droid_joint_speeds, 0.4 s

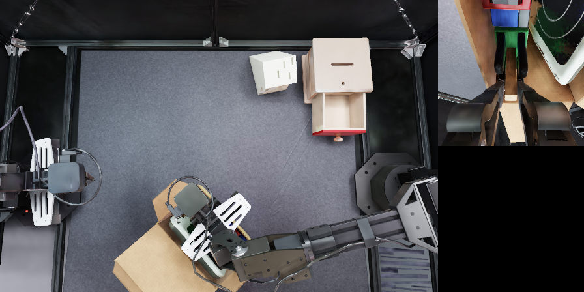R joints 16 16 -9 -28 68 70, -41 34 174, 33 34 -88, -69 73 3, 14. L joints 1 -48 41 2 71 -4, 17 267 228, 4 -45 -89, 99 10 -1, 0. Camera -3 -1 857, 14 0 -99, 0 -100 0

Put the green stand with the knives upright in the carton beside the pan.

[0.00, 0.03, 0.04, -0.01, -0.05, 0.03, 1.00, 0.00, 0.00, 0.00, 0.00, 0.00, 0.00, 1.00]
